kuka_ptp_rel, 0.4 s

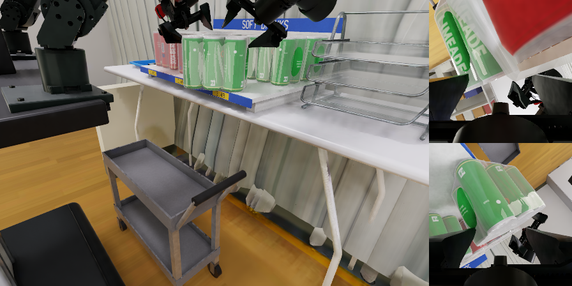R joints -18 129 104 -85 -56 -82, 402 -232 186, 3 84 -54, -79 36 50, 86. L joints -26 124 85 -13 58 78, 379 -93 184, -11 -91 -41, 87 -28 40, 86. Camera -86 -667 205, 61 65 -45, 73 -68 2

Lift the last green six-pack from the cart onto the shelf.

R: PTP_REL {A1 -0.77, A2 0.39, A3 0.33, A4 0.70, A5 1.69, A6 0.08}
L: PTP_REL {A1 -0.18, A2 0.45, A3 -0.47, A4 0.86, A5 -1.12, A6 -0.97}
L: GRIP(85.4)
